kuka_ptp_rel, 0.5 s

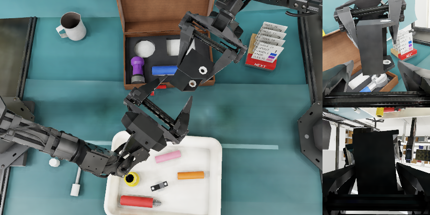R joints -41 13 13 65 84 59, 109 -65 217, -75 52 -42, -54 -84 -8, 59. L joints -15 23 21 105 76 -123, 68 -28 198, 80 -60 2, -58 -78 -22, 68. Camera -159 -11 792, 30 3 -95, 2 -100 -2

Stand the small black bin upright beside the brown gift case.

R: PTP_REL {A1 -0.17, A2 0.33, A3 -0.11, A4 0.10, A5 0.31, A6 -0.46}
R: GRIP(18.1)
L: GRIP(68.1)
